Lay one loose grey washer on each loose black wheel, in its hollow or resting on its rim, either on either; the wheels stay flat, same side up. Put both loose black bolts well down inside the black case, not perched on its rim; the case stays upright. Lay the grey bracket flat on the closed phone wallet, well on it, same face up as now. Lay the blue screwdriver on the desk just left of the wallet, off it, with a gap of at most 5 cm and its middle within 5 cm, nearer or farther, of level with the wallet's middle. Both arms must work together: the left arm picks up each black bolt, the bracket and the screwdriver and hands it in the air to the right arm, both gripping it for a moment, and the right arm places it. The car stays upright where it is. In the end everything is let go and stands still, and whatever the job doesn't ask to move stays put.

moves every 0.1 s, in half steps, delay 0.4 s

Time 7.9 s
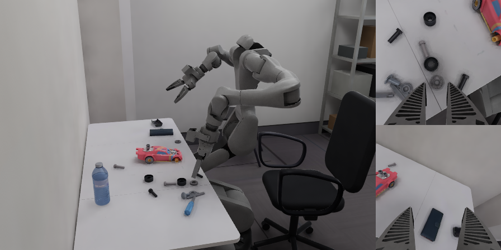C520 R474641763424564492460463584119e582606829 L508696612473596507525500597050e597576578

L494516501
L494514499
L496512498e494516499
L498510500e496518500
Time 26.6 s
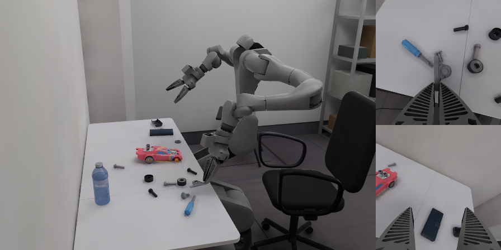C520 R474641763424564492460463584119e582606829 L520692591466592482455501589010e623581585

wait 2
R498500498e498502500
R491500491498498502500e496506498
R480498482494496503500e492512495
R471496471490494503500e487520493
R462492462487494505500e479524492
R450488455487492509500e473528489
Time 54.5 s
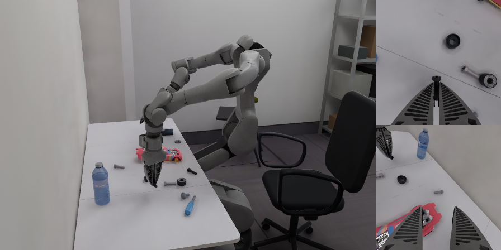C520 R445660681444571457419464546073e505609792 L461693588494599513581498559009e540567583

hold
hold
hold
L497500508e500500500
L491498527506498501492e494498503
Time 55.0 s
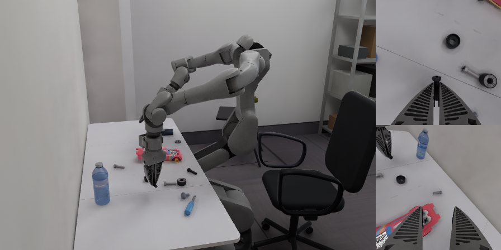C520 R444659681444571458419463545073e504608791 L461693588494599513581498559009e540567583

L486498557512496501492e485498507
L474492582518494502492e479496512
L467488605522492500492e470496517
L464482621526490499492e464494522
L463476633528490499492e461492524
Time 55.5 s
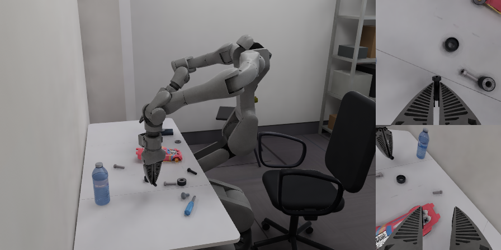C520 R445660681444571458419463545073e504608791 L460693590494599514581497559009e539567584

L460468639530488497492e461490528
L464460643531488495492e459490530
L466454643529488495492e461488532
L470450640529488493492e462486534
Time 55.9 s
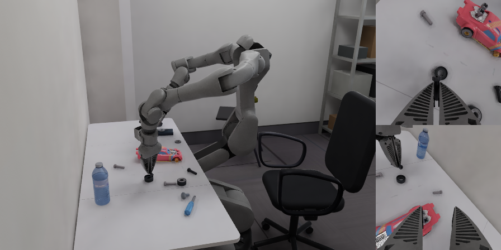C520 R445660681444571458419463545073e504608791 L453689614492594532577485563009e533566587

L473448634527488493492e464486535
L474448622523488492492e469486533
L481450611521490492492e471488533
L487456593519492492492e475490530
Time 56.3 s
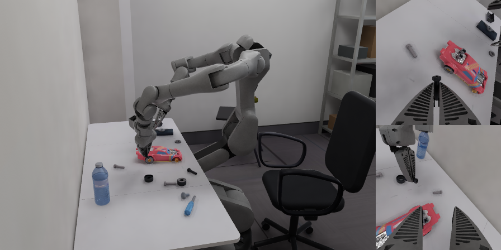C520 R444660681444571458419463545073e504608791 L446681644491585552570468564009e525564593

L489462573515492491492e479492524
L491474553511494493492e484494519
L497486532506496497492e491496511
L499496512e498496504
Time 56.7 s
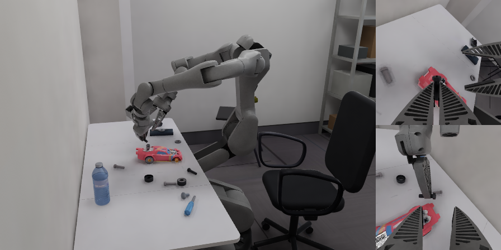C520 R444660681444571458419463545073e504608791 L441670669491575565563453562009e519562600

L500498504
hold
hold
hold
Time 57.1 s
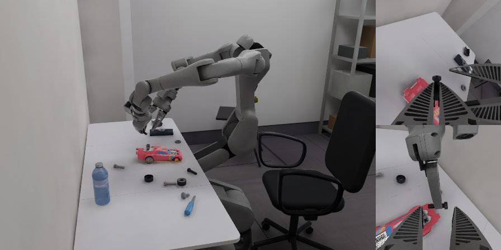C520 R444660681444571458419463545073e504608791 L440665678491571570559447561009e516561603

L511486509e504490496
L530462523498500498492e518476486
L534454525e522474482
L519472512e511486491
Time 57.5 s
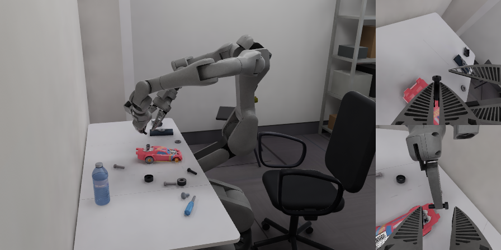C520 R444660681444571458419463545073e504608791 L440665678491571570559447561009e517560603

L506492501
hold
hold
hold
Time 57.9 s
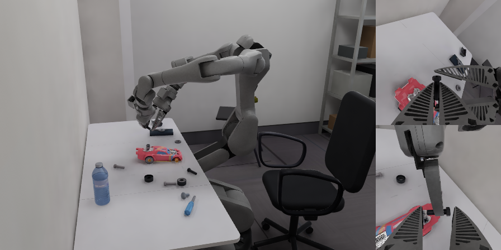C520 R444660681444571458419463545073e504608791 L444659683492571570558447561009e519557601

hold
R500500500500500500475
R500500500500500500475
R500500500500500500490
R502500500500500500492
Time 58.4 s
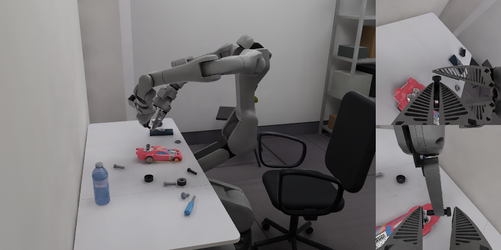C520 R444660681444571458419463545073e504608791 L445659683491571570558447561009e520556600

R502500500500500500492
R500500500500500500492
hold
hold
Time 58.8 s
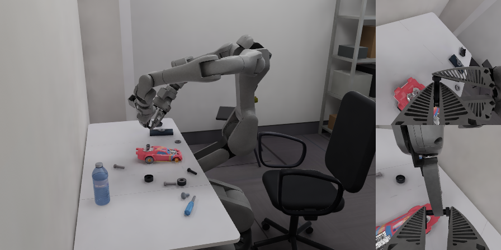C520 R444660681444571458419463545056e504608791 L445659683492571570558447562010e520556600

hold
hold
L500500500500500498517
L500500500500500498517
L500500500500500500514
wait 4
L500480480
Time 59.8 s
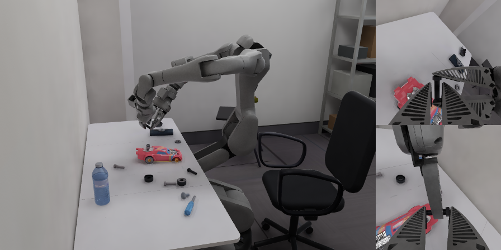C520 R444660681444571458419463545056e504608791 L445659682492571570558446562024e520556600

L502462462
L502460464500500500518
L500466478500500500518
L499482488498500500509
L499494492
L501500494
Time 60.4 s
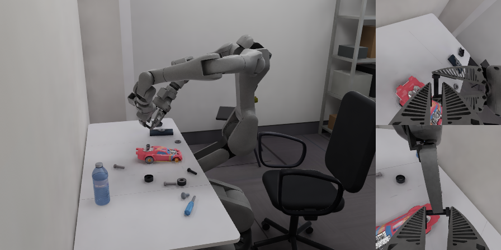C520 R444660681444571458419463545056e504608791 L445655680492571570558446561025e521554599

L500502496
L500502496
hold
hold
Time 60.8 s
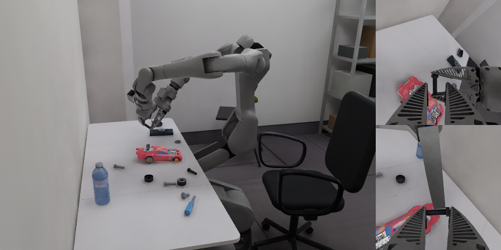C520 R444660681444571458419463545056e504608791 L445651677492571570558446561041e523552598

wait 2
L496502496e500500500
L488508481497500506500e502500498
L478516462493500511500e507498495
L470518443488502517500e511496491
L463518426486504519500e513496489
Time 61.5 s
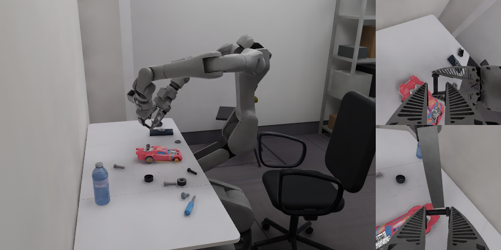C520 R444660681444571458419463545056e504608791 L445651677492571570558446561041e523552598

L461520410482506522500e515496487
L460524394479506526500e520494484
L465522386477510526500e524492482
L474516383475516526500e524494482
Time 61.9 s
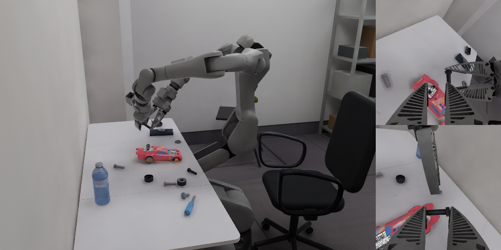C520 R444660681444571458419463545056e504608791 L441655667487575565563456564041e524552597

L484518376473520525500e528494481
L499520373472522523500e530496479
L512520377470526519500e532496479
L530524380470532515500e532498479
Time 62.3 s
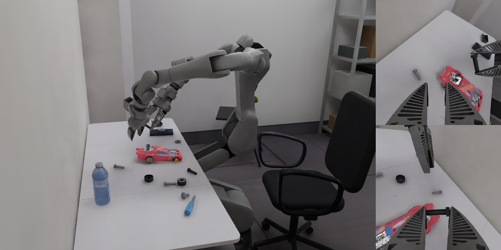C520 R444660681444571458419463545056e504608791 L434661644477582552573478565041e528551594

L548530386471534509500e532500479
L563532390471536505500e534502479
L579536397472538499500e536504480
L592538403472540495500e534506479
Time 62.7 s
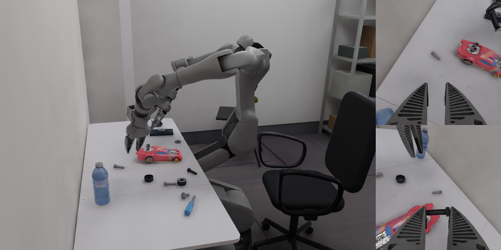C520 R444660681444571458419463545056e504608791 L436668617474589537585503553041e534550590

L604542408475538491500e534506481
L609540418479538488500e532508483
L608536426481538484500e527510487
L610536429484534482500e525512488
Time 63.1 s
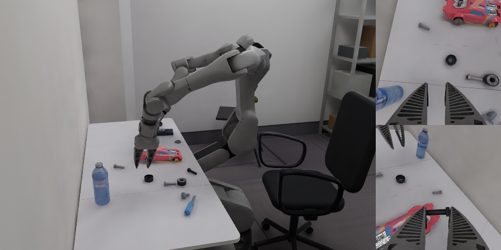C520 R444660681444571458419463545056e504608791 L451677593481596523596513526041e540551586

L609534435486530480500e523510488
L600528444488526483500e521508490
L587522454489522485500e519508492
L566514466491520487500e517506494
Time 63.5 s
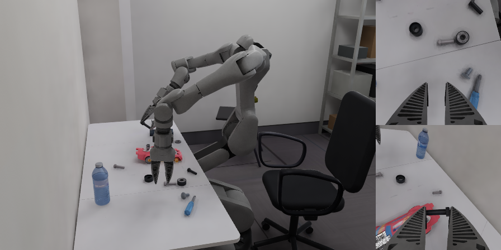C520 R444660681444571458419463545056e504608791 L475686574496599509600504497041e546553583

L548510479495516489500e511506495
L533508489499508494500e506504497
L517504496e502502498
hold
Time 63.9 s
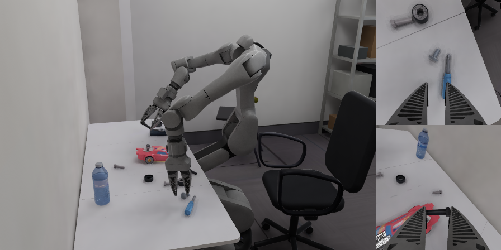C520 R444660681444571458419463545056e504608791 L494692562509600499597491480041e550554581

hold
hold
hold
R499508506e502498504
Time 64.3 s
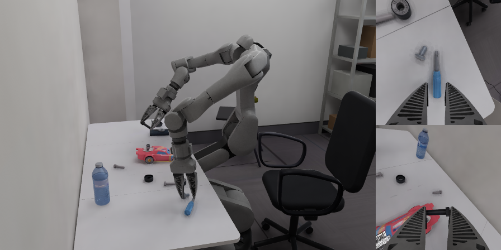C520 R444660681444571458419463545056e504608791 L500693560513599497596486475041e551555580

R494526523507502495490e499490510
R483550551513504489490e496478516
R470568583518506486490e497464526
R460580621522510482490e501454534
R450580654524516478490e502446540
R447572684524520476490e506440543
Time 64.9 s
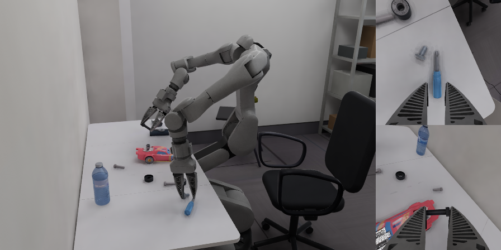C520 R444664684446574461418464544056e504607793 L500693560513599497596486475041e551555580

R450562716525526474490e511434549
R460544737521534474490e519434550
R473524749517538474490e527434553
R489508750513542475490e535438552
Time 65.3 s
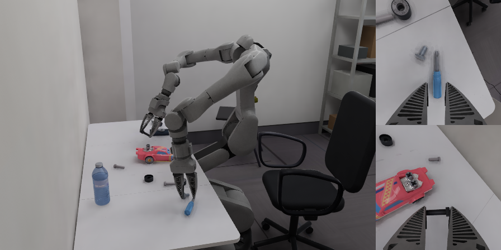C520 R439683710457587477415470544056e505598799 L500693560513599497596487475041e551555580

R506490738506546479490e539444550
R522480719502546480490e544450547
R533472692498544482490e544460541
R538468661493542485490e543468534
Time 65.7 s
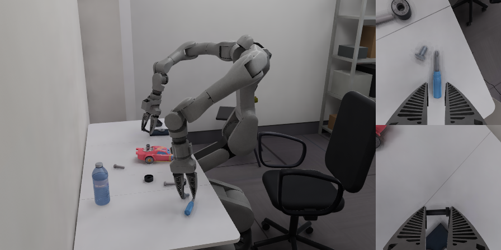C520 R437695758476597498422481559056e509586809 L500693560513599497596487475041e551555580

R545472631493538489490e541474530
R540476601493530493490e536480524
R529480569492522495490e526486517
R512486537496514500490e515494510
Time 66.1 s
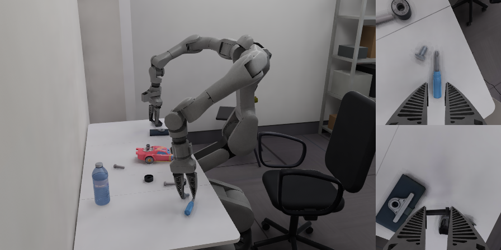C520 R444695796491600505439491578055e516578817 L500693560513599497596487475041e551555580

R499492514e506498503
hold
hold
hold
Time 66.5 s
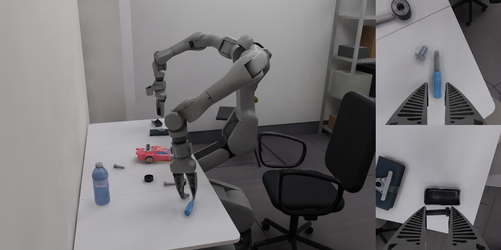C520 R454691819500600500458500591055e523574822 L500693560513599497596487475041e551555580

hold
R492508497 L502506502
R485518492 L502510502
R479522490 L504514500
R479522490 L504514500
R481520490 L504512498
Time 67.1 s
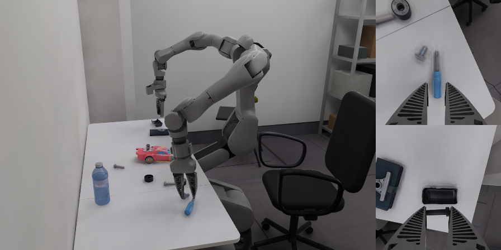C520 R454690820500600500459500591055e523574822 L500693560513599497596487475041e551555580

R483518488 L502510498
R485516488e478498484 L500510498
R485516488e478498484 L500510498
R479510490 L500508498
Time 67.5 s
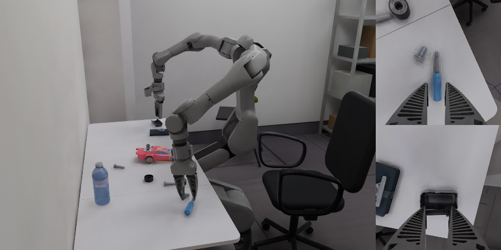C520 R450694819500600501460499592055e520575820 L501695560513599497596487474041e551556581

R483510488498498500490 L500506498
R493512491 L500508498
R494510495 L500510498
R496510496 L500512498
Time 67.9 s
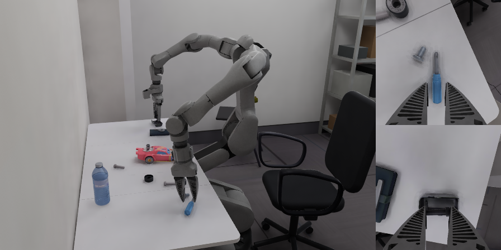C520 R448697818500600501460499592055e517575818 L501697560513599497596487474041e550556581

R494508495 L500510498
R494508495 L500510498
R494508495 L498508498
R496508496 L500508498
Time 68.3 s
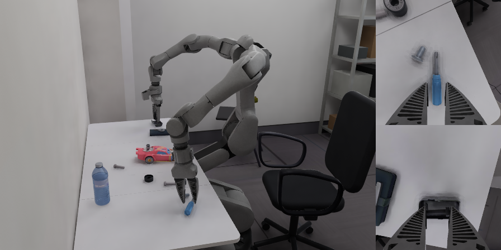C520 R447699817500600500460500591055e515576816 L501699560513599497596487474041e549557581

R496506496 L500506500
R496504496 L500506502
R495504493 L498506500
R495506493 L498506500
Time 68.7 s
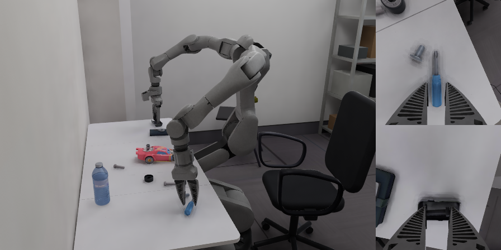C520 R447700817500600500459500591055e515577816 L502701560513599497596486474041e548558581

R494506495 L498504502
R496506496 L498504502
R494506495 L498506502
R494506495 L500506502
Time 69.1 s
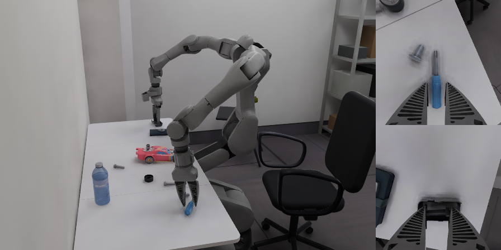C520 R447701817500600500459500591055e515577816 L502702560513599497596486474041e548558581

R494506495 L500506502
R497508494 L498506502
R497508494 L498506502
R497504494 Le504508496
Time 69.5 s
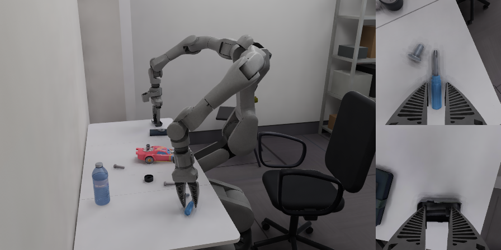C520 R447702817500600500459500591055e514578816 L502703560513599497596486474041e547559581

R494502495 Le504508496
R494500495 L508504497
R495500493 L506502497
R495500493 L504500498
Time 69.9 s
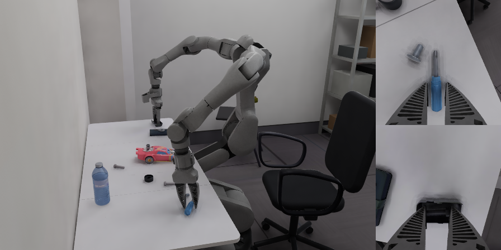C520 R447704817500600500459500591055e514578816 L501704560513599497596487474041e546559581

R496502496
hold
hold
hold
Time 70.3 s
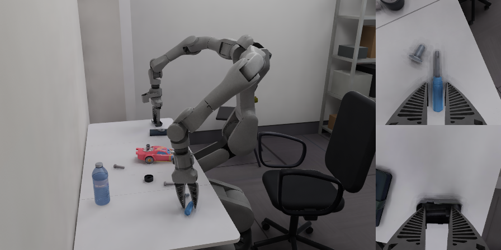C520 R447704817500600500459500591055e514578816 L502705560513599497596487475041e547560581

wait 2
R500500500500500500514 L500500500500500500473
R500500500500500500509 L500500500500500500473
R500500500500500500506 L500500500500500500490
L500500500500500500493
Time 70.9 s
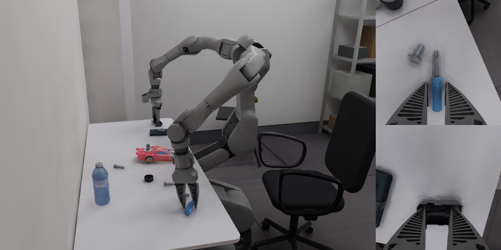C520 R446704817500600500459500591055e514579815 L502705560513599497596486475041e547560581

L500500500500500500493
L500500500500500500493
R500488500 L498488500
R500476500 L496476500
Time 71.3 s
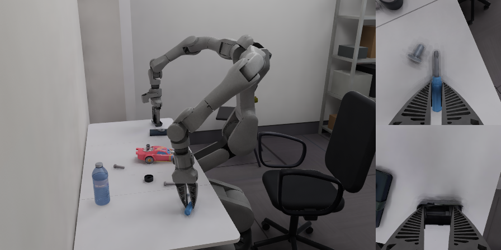C520 R446704817500600500459500591063e514578815 L502705560513599497596487475023e547560581

R502468502 L494470501
R503468506 L496470502
R505468509 L496470502
R505472507 L496474502
R505474507500502498483 L498476502502496500490
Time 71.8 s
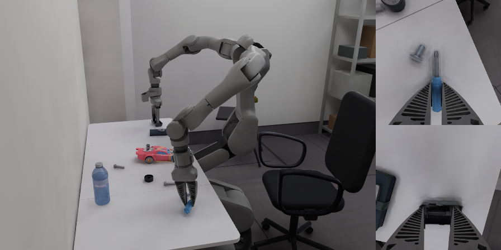C520 R446701816500600499459501591063e514577816 L501701560513599497596486475023e549559581

R505472507502502498483 L502474502502494498490
R503470508502500500493 L502470504504492498490
R501474508 L500476502504492500490
R503486508 L498488500
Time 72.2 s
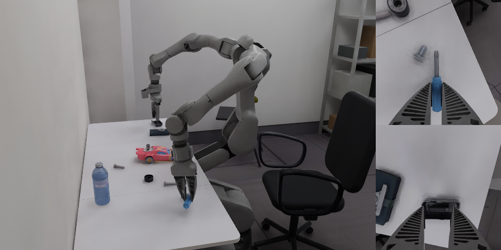C520 R446695815500600499459501591058e515574817 L501696560513599497596486475023e552557580

R505496507 L500496502e494492503
R507500507 Le491492505
R507500507 L490494503
R505500509 L494498503
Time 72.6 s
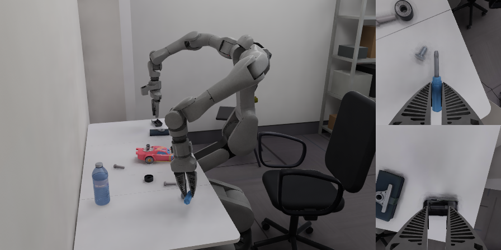C520 R446690816499600499459501591045e516572817 L501691560514599498597486479022e553556580

R505500509
R503500506
R502500504
hold
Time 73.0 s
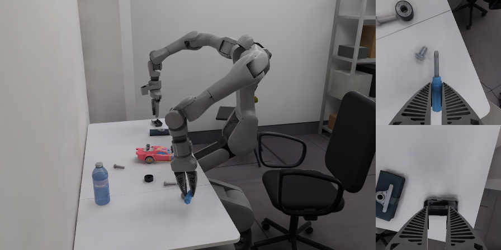C520 R446690815499600499459501591045e516572817 L501691560514599499597486479022e553555580

hold
hold
hold
R497502492e498500500
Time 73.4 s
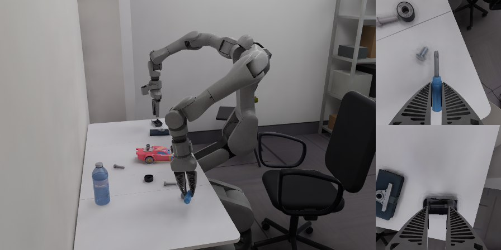C520 R446690816500600499459501591045e516572817 L501691560514599499597486480022e553555580

R486510462495494506500e500502500
R473520413487486511500e504502502
R461524367480482518500e506504505
R458520333474482523500e508504505
R460510299469484527500e509504507
R464492279465488529500e508506505
R477472267461496526500e508506505
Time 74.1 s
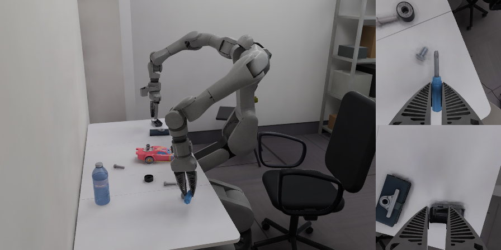C520 R443693806495600495454502589045e516572818 L501691560514599499597486480022e553555580

R491454270459504524500e509508507
R504438283458512520500e509508507
R515428311460520514500e511506507
R526428344465526509500e509506507
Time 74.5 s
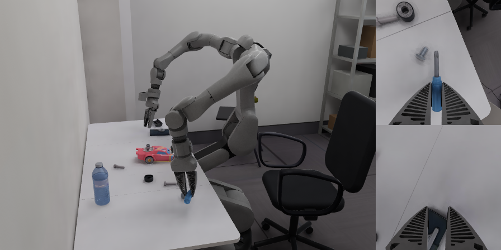C520 R435693766478594472445511583045e518573819 L501691560514599499597486480022e553555580

R536436377470528501500e509506507
R541446410474530495500e510506505
R543458436479528492500e510506505
R540470458485524490500e508504505
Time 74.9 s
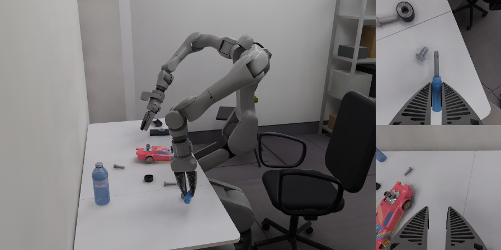C520 R436681725462579452451527583045e520574820 L501691560514599499597486480022e553555580

R533484475489518491500e506504503
R521492486493510493500e504502502
R508498497498504496500e502502500
hold
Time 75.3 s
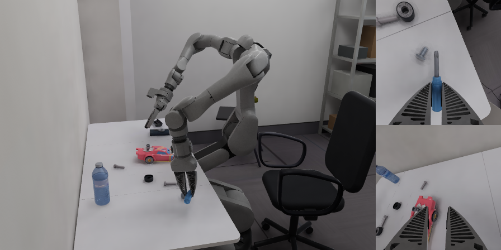C520 R444671709454573449469541586045e522575821 L501691560514599499597486480022e553555580

hold
hold
hold
hold
